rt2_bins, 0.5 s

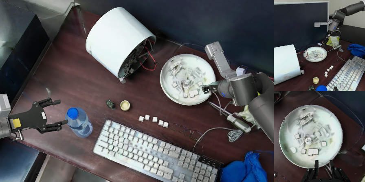R 566 -34 106, 30 25 -92, 64 -77 0, 25. L 253 354 255, 66 -64 -39, -70 -72 -1, 59. Camera 113 54 1089, 32 13 -94, 38 -92 0

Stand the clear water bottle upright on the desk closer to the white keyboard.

0 128 128 128 128 128 128 165 126 130 134 128 127 128 39
